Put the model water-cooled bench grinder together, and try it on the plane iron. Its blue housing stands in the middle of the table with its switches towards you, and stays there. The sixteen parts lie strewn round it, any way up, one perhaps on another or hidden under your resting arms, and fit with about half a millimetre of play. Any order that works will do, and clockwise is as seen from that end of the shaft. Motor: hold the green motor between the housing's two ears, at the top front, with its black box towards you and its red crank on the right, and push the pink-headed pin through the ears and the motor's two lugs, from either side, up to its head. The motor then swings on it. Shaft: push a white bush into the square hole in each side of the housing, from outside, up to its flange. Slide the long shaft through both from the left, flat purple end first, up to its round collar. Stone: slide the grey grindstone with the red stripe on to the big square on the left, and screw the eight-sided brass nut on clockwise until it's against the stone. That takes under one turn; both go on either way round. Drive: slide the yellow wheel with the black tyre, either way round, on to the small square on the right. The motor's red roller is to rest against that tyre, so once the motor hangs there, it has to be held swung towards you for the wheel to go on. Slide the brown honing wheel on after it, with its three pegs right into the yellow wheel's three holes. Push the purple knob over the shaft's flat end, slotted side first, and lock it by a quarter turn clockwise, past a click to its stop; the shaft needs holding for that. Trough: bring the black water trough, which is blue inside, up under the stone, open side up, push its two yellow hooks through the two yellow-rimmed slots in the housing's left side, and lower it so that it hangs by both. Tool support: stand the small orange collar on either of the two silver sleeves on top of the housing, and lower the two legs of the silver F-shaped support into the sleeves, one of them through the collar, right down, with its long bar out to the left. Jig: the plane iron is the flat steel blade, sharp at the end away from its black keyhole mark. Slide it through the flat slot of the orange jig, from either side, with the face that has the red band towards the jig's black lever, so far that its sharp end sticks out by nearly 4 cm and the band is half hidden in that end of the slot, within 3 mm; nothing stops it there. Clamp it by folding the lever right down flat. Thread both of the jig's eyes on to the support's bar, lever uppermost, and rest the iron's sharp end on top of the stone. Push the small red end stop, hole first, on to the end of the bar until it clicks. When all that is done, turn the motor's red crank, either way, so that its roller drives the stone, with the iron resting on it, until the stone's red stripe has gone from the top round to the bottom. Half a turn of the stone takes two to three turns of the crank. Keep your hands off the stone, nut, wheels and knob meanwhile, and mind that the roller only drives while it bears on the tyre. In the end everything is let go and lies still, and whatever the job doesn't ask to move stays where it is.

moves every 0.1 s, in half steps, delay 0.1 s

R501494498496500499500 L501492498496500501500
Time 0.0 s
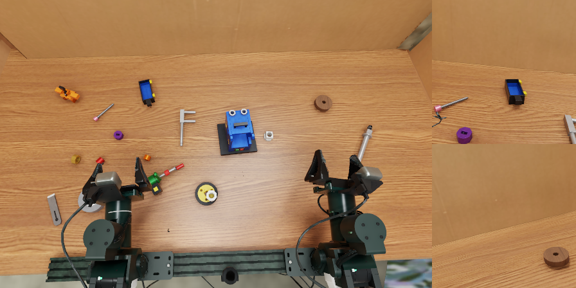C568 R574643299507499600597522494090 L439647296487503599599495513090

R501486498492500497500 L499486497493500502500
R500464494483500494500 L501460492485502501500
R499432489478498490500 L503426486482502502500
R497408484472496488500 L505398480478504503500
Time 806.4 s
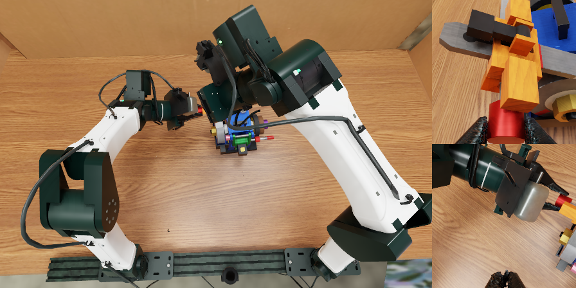C568 R494616317449582525576529559000 L489662339586545524514525404020

L513498492
L508500494
L503500497501502498490
L498502499502500501490
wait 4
L498502499502500501514
L498502499500500500514
L499502497500500500511
L498504493
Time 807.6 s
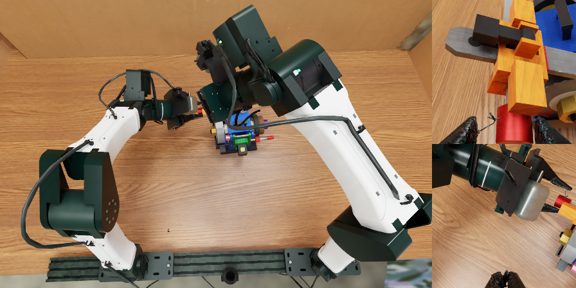C568 R494616317449582525576529559000 L489661340586544525514527405032

L500506494
L500504494
L488496492
L479486488
L468476489
L460464495507500498500
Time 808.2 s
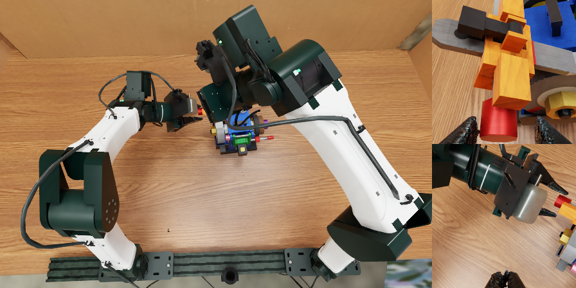C568 R494616317449582525576529559000 L488663338586546522513521403032

L462452500512500496500
L475448504516502495500
L481442506516504495500
L484442505516504495500
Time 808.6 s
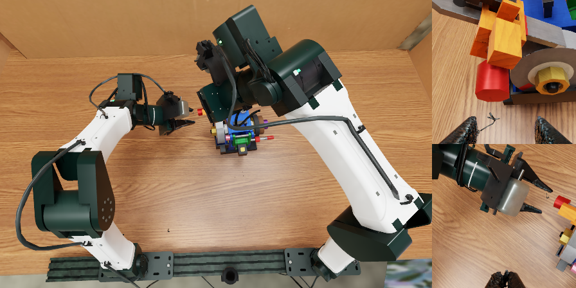C568 R494616317449582525576529559000 L483664336586547521514518403032

L480440508518502496500
L480442508516502495500
L481442506516502497500
L480442508518502496500
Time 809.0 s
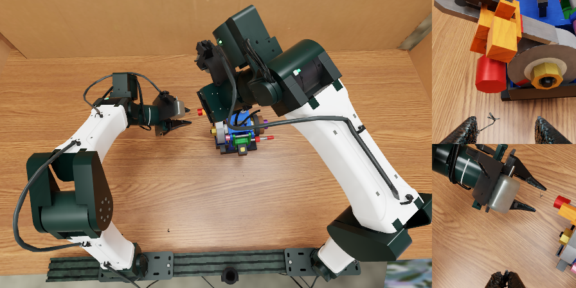C568 R494616317449582525576529559000 L481662335586547520513518403032

L484444509518500496500
L489446509516500497500
L494448506514500496500
L495450509514502496500
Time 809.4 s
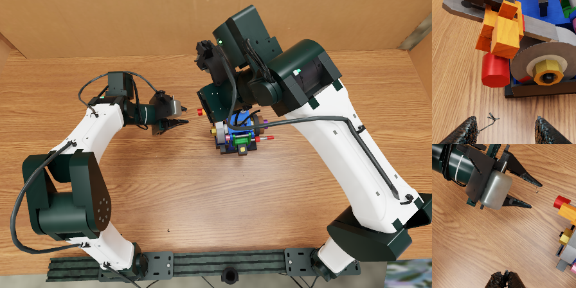C568 R494616317449582525576529559000 L479661335586547521513520403032

L495452509514500496500
L494454511514500496500
L495456509512500496500
L495460509512500496500
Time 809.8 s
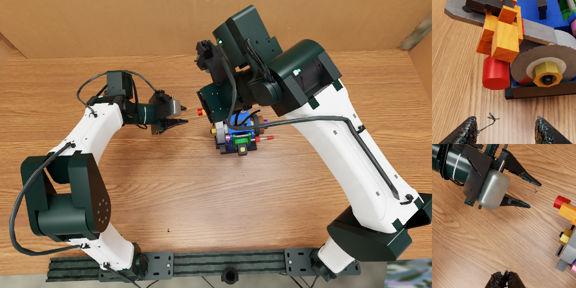C568 R494616317449582525576529559000 L479660335586547521513520403032

L499474504508500496500
L500490500
hold
hold
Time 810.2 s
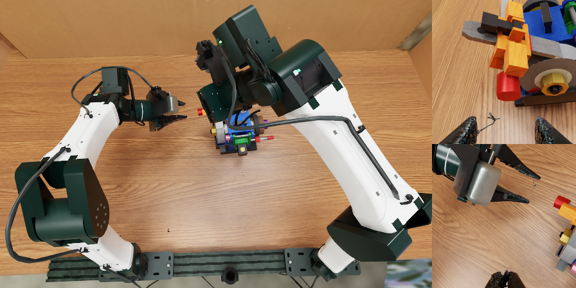C568 R494616317449582525576529559000 L478655336587544524513525404032

hold
R503504503498502499514 L506498496496500505500
R507508504494506500506 L514496490493500508500
R517520512487514500500 L523484476488498517494
R527532520480522502500 L529476464485494526494
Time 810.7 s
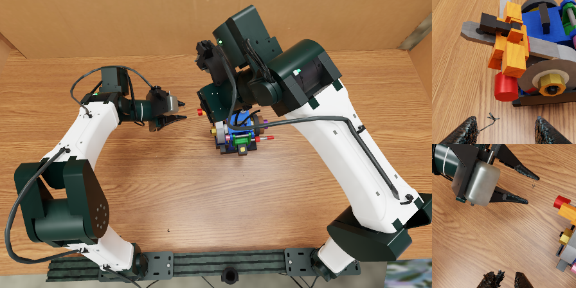C568 R494616318449582525576529558005 L479654335586545523513523404031

R539548528472532501507 L535468448481490536494
R543556529467538503507 L531468441477484543500
R527540520473528504500 L516484461482484534500
R525540519473530505500 L509502469483480537500
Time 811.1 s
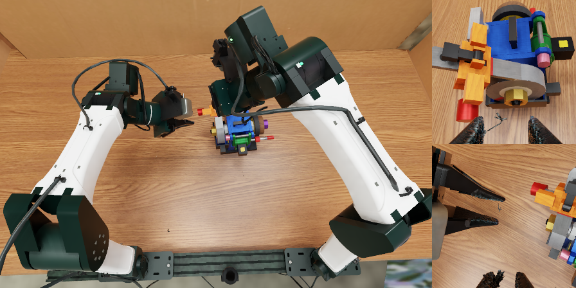C568 R501622322454585524584534542008 L485647325578559520512516402024

R530544519470532507500 L510518463479476543500
R539554522464540507506 L517532462479472550493
R542558525461544508506 L521538471484468552493
R542558521461544510506 L515550482487462550493
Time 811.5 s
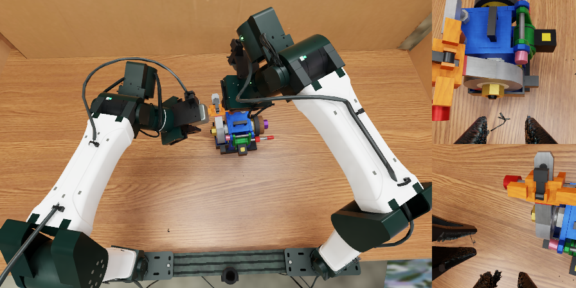C568 R507627325457588521589539522012 L490646319565574520516512402019

R540558518463544510500 L511562487489456551500
R541556516463544510500 L508560490498452550495
R540554514463544509500 L504558489502450549500
R540554512463544509506 L500546487510448546500
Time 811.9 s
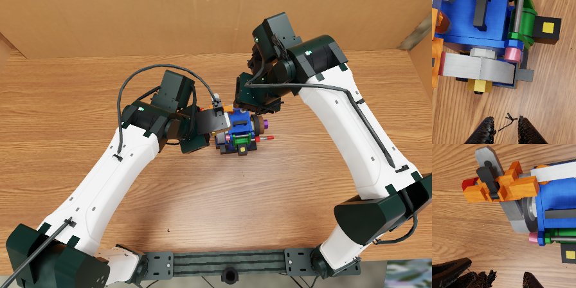C568 R515635328459590516590542494017 L496651316544586526527515405012

R541554510463544509506 L499538491517446542500
R544552509464546511506 L496526492526444536500
R542552506464546511500 L496516492529444533500
R543550504464546511500 L494506492535444527494
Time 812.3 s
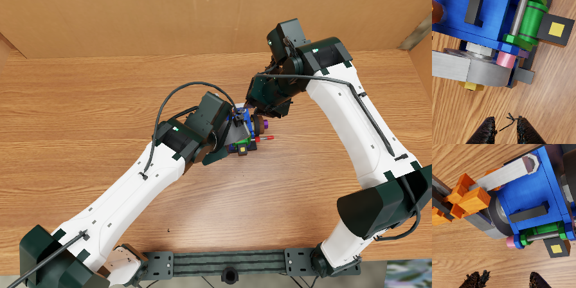C568 R523643330460591511585541467024 L502654312524588540541529413011

R541548504465546509500 L496496492542446521494
R542548502465546509506 L498496495545448516494
R540550499465546509506 L501494496547450510500
R541548497464546511506 L513508505551452507500
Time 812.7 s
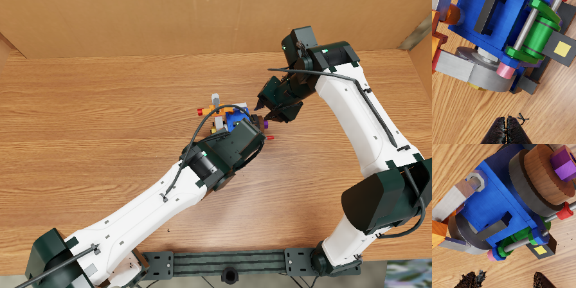C568 R530648330460591506575537445028 L506653310511582556552544427000

R539548497464546511500 L521524512552454503500
R537546496466546512500 L527554514549458504500
R536544493467546510500 L526576511545460505500
R523532493476534509500 L507566504533466509500
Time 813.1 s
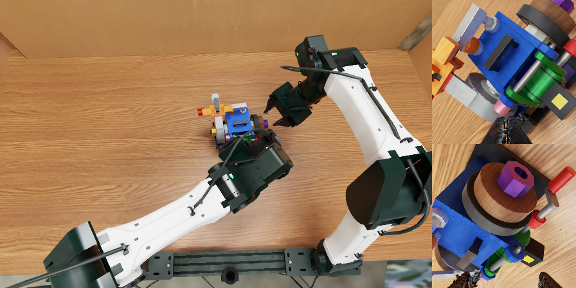C568 R539655329458591501557527422034 L517653311504562578568556452000

R525532494474534508500 L501558498532470507500
R526534492473536510500 L501550496535472503500
R524532491476530509500 L496546492528478505500
R522532491476530509500 L484544490520482511500
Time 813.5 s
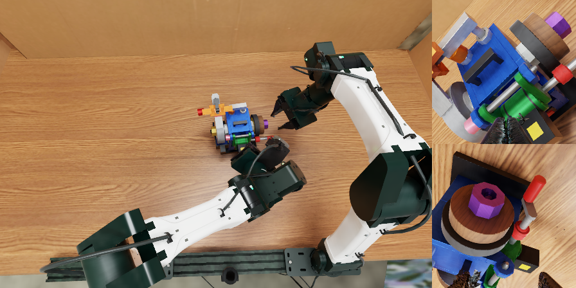C568 R544659328457590499542519411034 L523660311498551586575558468000

R520528492478530509500 L481532494516484510500
R520528490478530509500 L486530493516488510500
R515524493482522509500 L486532491511490512500
R511522493485520507500 L482532492507492515500
